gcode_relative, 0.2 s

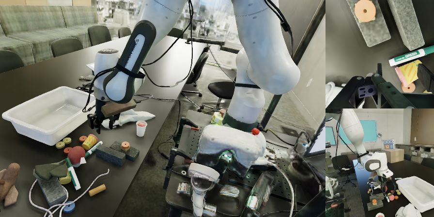R 525 114 113, 6 1 -100, 48 88 4, 54. Camera 181 675 644, 16 -84 -52, -95 -28 16

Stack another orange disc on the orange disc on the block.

G91 G1 X24.8 Y1.0 Z-0.7 A-0.5 B-0.2 C0.8 S54.2
